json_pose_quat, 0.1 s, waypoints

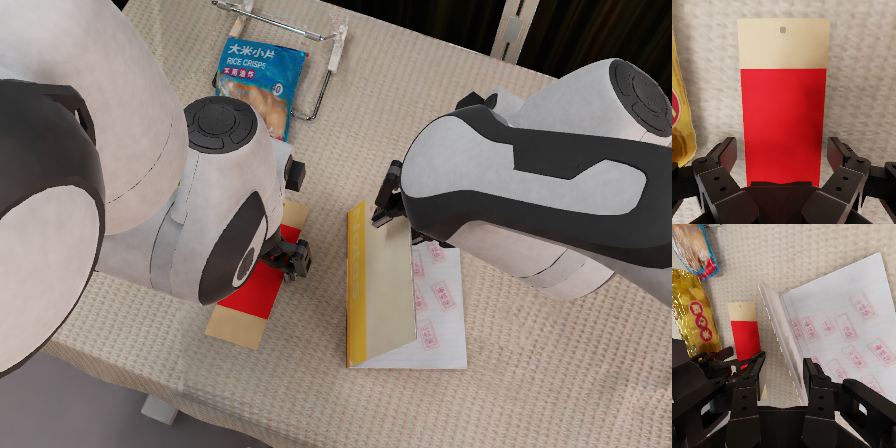R 423 69 131, -9 47 -88, -1 -88 -47, 34. L 359 229 10, 0 0 -100, 7 -100 0, 79. Camera 94 15 837, 39 16 -91, 37 -93 0
{"right": {"position": [0.423, 0.069, 0.131], "rotation": [0.242, -0.969, -0.005, 0.046], "gripper": 0.034}, "left": {"position": [0.359, 0.229, 0.010], "rotation": [0.002, 0.999, 0.036, -0.002], "gripper": 0.079}}

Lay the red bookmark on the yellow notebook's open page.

{"right": {"rotation": [0.243, -0.969, -0.001, 0.047]}, "left": {"rotation": [0.003, 0.999, 0.039, -0.002], "gripper": 0.080}}
